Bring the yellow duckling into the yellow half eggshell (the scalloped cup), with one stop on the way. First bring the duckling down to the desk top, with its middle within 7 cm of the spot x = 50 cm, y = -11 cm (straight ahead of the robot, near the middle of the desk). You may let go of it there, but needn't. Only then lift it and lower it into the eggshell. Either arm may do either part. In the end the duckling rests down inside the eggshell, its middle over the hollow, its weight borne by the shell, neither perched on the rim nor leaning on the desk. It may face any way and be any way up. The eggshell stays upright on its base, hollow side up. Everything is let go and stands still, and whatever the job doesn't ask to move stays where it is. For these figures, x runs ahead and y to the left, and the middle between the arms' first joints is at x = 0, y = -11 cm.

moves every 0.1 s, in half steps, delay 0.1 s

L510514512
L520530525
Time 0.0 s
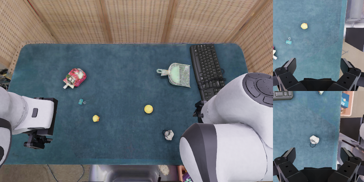C569 R554647269502600494502494400085e556557155 L429641271501600501503501400085e430558152

L530554535
L541580542
L543592539
L545600537494498497500
L545602537494498497500
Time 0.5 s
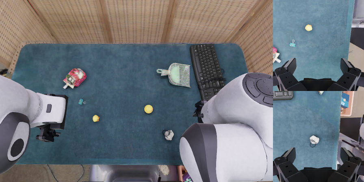C569 R554647269502600494502494400085e556557155 L433649277500600503501503400085e430555159

L543600536494496497500
L543600533496496496500
L542602532496496496500
L542600529496496496500
L540602527496496496500
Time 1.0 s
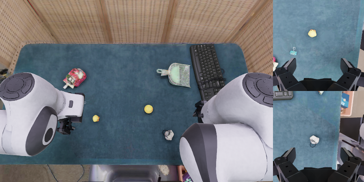C569 R554647269502600494502494400085e556557155 L438665284499600502500502400085e431550176

L539604526496496496500
L536604526497496497500
L533600523497494497500
L529592519497496497500
L526580516496496499500
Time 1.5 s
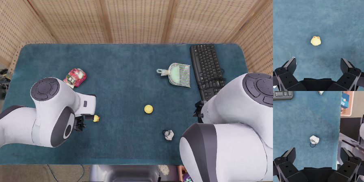C569 R554647269502600494502494400085e556557155 L443682288500600502500502400085e432549194

L520566517
L517552517
L514542514
L512536511
L509532508
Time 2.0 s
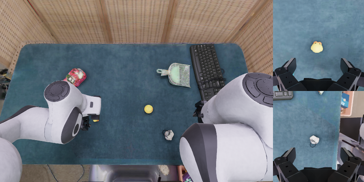C569 R554647269502600494502494400085e556557155 L445692290500600501501501400085e433551205

L509532508
L507530507
L507532507
L507530507
L507524507
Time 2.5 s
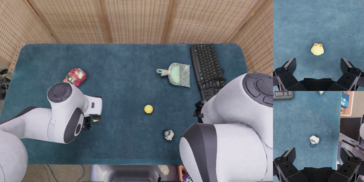C569 R554647269502600494502494400085e556557155 L446696290501600501501501400085e433552209

L507520507
L506514506
L506512506
L506510506
L506512506
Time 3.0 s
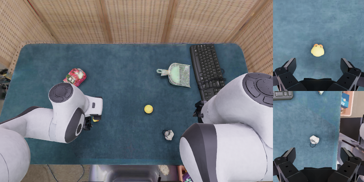C569 R554647269502600494502494400085e556557155 L446697291501600500501500400085e433552211

L504510504
L503510503
L501506501
hold
hold
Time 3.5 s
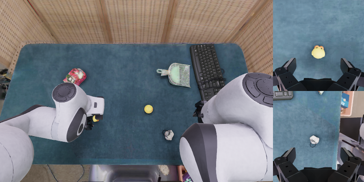C569 R554647269502600494502494400085e556557155 L447699291500600500502500400085e434553213

hold
L499496499
L499496499
L499496499
L499496499
L499496499
L499496499
L499496499
L499510499500500500491
L499522499500500500491
L500536497500500500482
L500546497500500500490
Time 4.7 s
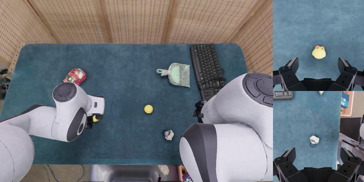C569 R554647269502600494502494400085e556557155 L447699292500600501502501400075e434553214

L500552494499500499492
L498550493
L497540494
L497534497500500500491
L496528499500500500491
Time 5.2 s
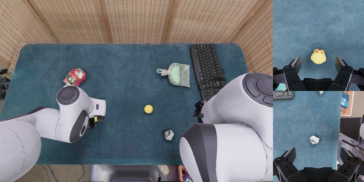C569 R554647269502600494502494400085e556557155 L448705291500600501501501400066e434555219

L496528499500500500492
L496530499
L496528499
L496524499
L496518499
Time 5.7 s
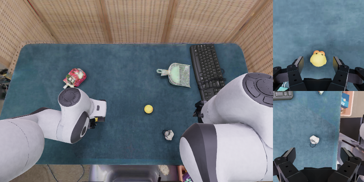C569 R554647269502600494502494400085e556557155 L447708291500600501501501400057e434556222

L496514502
L496512502
L496510502
L499508501
L501506501
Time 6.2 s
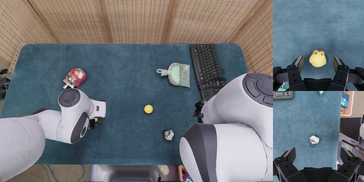C569 R554647269502600494502494400085e556557155 L447710291500600501502501400057e434557223

L503502503
hold
hold
hold
hold
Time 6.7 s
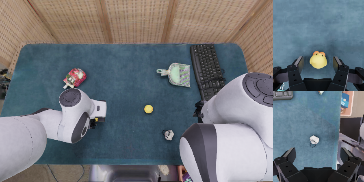C569 R554647269502600494502494400085e556557155 L447710291500600501501501400057e434557224

hold
hold
L500500497499500501460
L500500497499500501460
L500500497500498500460
L500500497499500499460
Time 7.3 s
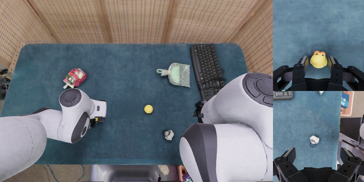C569 R554647269502600494502494400085e556557155 L447710291500600501501501400033e434557224

L499500499499500499475
L499500499499500499479
L499500499499500499479
L499500499499500499479
hold
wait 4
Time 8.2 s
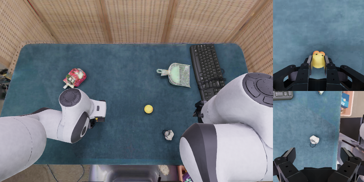C569 R554647269502600494502494400085e556557155 L447710291500600500502500400021e434557224

hold
L503482500
L503466500
L510434504
L517406508
